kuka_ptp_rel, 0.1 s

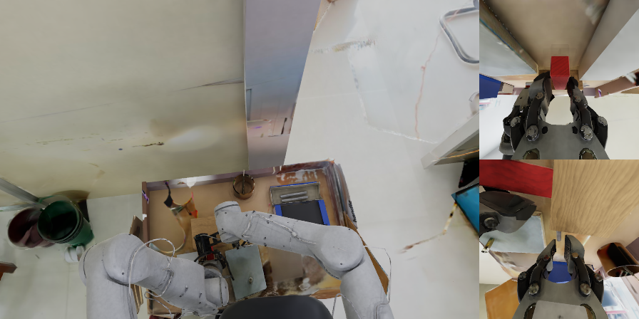R joints -8 -90 -20 -63 -23 -31 63, 401 32 53, 1 0 -100, 98 22 1, 16. L joints -9 -81 55 -111 85 -33 -49, 335 112 49, 47 2 -88, -5 100 -1, 26. Camera 185 26 1280, 38 -3 -93, -8 -100 0

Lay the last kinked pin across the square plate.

R: PTP_REL {A1 -0.26, A2 -0.32, A3 -0.03, A4 0.67, A5 0.23, A6 -0.40, A7 0.10}
R: GRIP(0.0)
L: GRIP(0.0)
